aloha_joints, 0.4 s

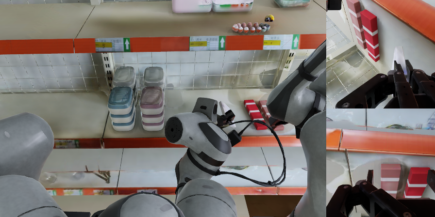R joints 108 -13 -123 -171 9 199 -31, 392 -405 59, 38 3 -92, -10 100 -1, 80. L joints 49 -86 -113 -119 -163 149 17, 410 -208 56, 61 -59 -53, -3 65 -76, 9. Camera -242 -8 706, 74 4 -67, 4 -100 -2
[0.859, -1.505, -1.978, -2.078, -2.848, 2.596, 0.302, 0.10, 1.881, -0.226, -2.139, -2.978, 0.157, 3.469, -0.537, 0.92]

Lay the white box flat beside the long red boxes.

[0.977, -1.522, -1.985, -1.882, -2.789, 2.698, 0.251, 0.00, 1.627, -0.205, -2.006, -2.993, -0.008, 3.427, -0.490, 1.00]
